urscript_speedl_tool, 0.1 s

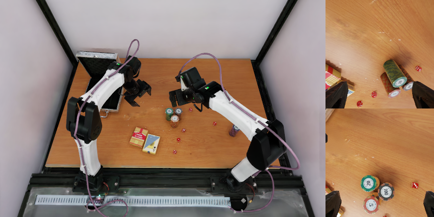R 75 754 526, -31 80 51, 92 11 39, 89. L -99 813 549, 35 93 6, 70 -31 64, 70. Camera 952, -1 85 52, 100 1 0

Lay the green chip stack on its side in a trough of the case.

speedl(in_tool([0.000, 0.000, 0.000, 0.00, 0.00, 0.00]), a=5) # right
rq_move(0) # right
speedl(in_tool([-0.034, 0.062, 0.097, 0.24, -0.46, -0.47]), a=5) # left
rq_move(55) # left
